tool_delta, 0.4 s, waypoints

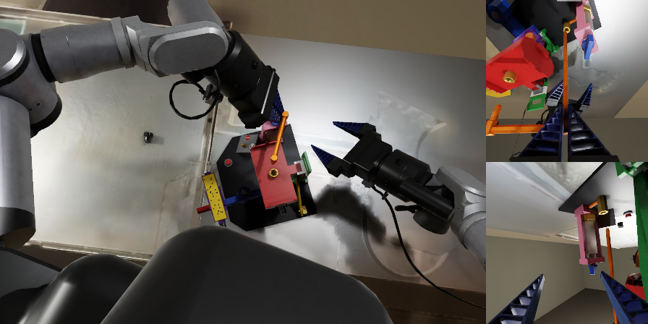R 196 819 270, -63 52 57, -69 -3 -73, 79. L 79 704 270, 49 86 -17, 26 5 96, 8. Camera 973, 0 97 25, 100 0 0

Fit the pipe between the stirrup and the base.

R500500500500500500499 L497494527499502509492
